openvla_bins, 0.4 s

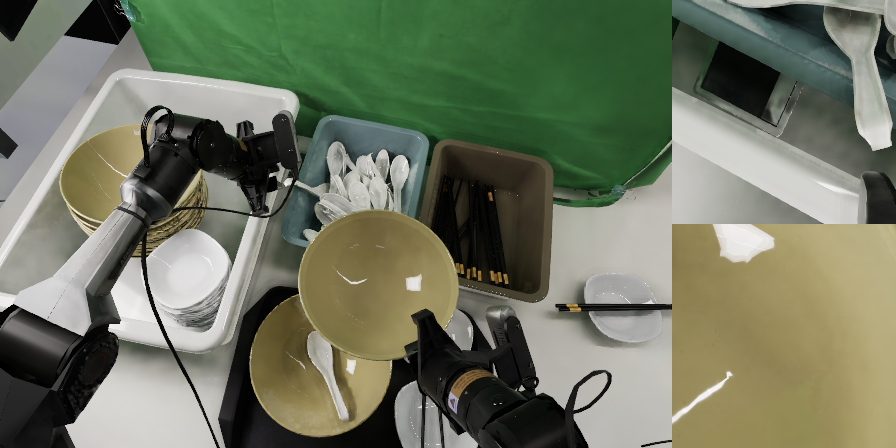R 105 162 553, -23 -5 97, 34 93 13, 4. L -103 -77 718, 31 10 95, 19 97 -16, 25. Camera 774, -1 -48 -88

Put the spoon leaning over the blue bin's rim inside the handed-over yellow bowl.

128 128 128 128 128 128 0 128 128 128 128 128 128 67
